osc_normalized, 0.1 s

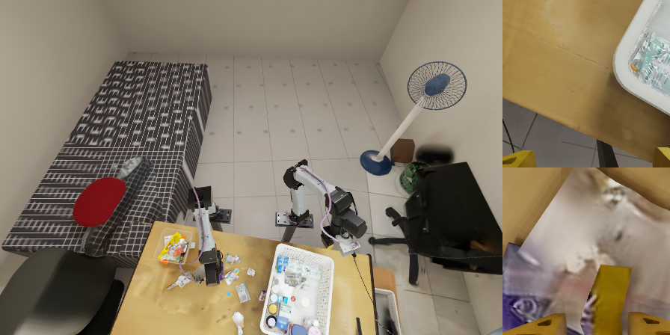R 288 -178 15, 6 -6 -100, -76 -64 -1, 30. L 198 354 265, 40 14 -91, 33 -94 0, 55. Camera 482 18 1269, -54 -3 -84, -6 100 0

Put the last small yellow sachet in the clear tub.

[0.004, 0.001, 0.002, 0.000, 0.000, 0.000, 0.49, 0.000, 0.000, 0.000, 0.000, 0.000, 0.000, -0.17]
